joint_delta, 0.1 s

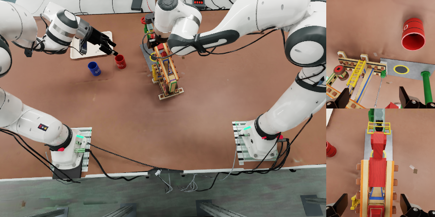R joints 28 15 28 -108 -26 132 52, 428 -8 267, 31 7 -95, 30 -95 3, 90. L joints -23 0 7 -136 -59 129 -83, 457 243 221, -4 -67 -74, 94 22 -25, 86. Camera -257 11 1030, 39 -1 -92, -5 -100 -1

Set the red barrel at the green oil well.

R500500500500500500500499 L502565501532510543587499
